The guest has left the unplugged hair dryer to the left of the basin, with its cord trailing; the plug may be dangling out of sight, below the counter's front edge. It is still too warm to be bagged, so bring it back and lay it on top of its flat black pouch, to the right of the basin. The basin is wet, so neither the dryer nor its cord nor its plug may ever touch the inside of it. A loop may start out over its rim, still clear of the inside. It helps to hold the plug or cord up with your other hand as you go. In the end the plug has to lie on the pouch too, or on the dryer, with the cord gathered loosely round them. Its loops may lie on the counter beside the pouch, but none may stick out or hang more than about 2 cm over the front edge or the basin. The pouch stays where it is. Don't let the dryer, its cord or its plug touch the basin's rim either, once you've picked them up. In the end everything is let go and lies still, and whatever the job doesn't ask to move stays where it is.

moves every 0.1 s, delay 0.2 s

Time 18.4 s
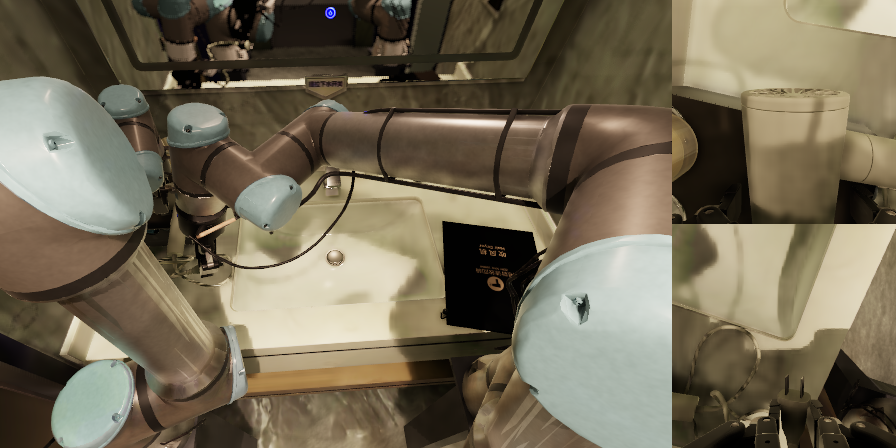C553 R438647335477597488539498408026 L394668395484598511526515405087

L499505500
L499504500
L499504500
L499504500
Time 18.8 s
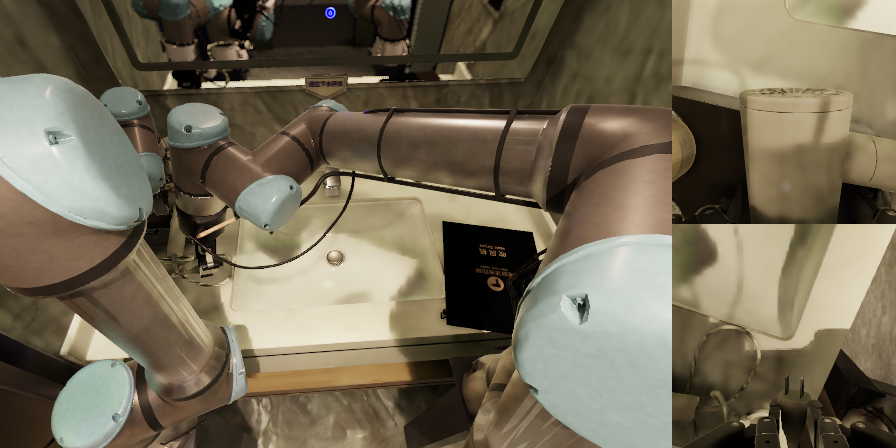C553 R438647335477597488539498408026 L394670396484598511526515405087

L499504501
L499505501
L499505501
L499504501
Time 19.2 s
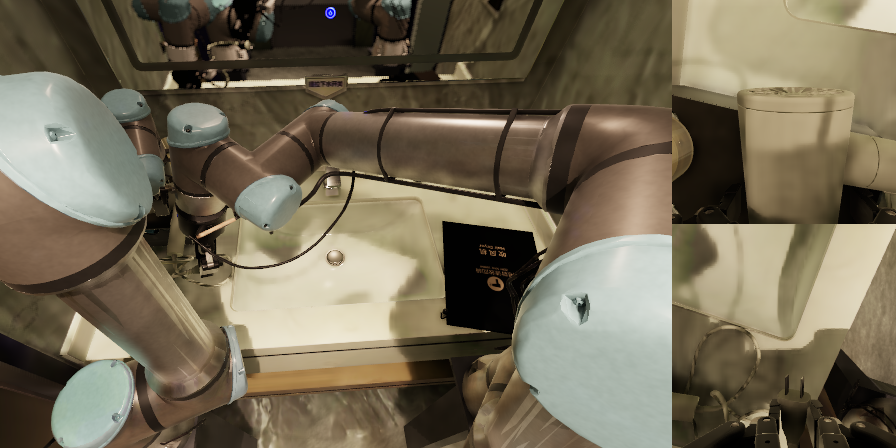C553 R438647335477597488539498408026 L394670396484598511526515405087

L499503500501500499460
L499502500501500499460
L499501500500500499460
hold
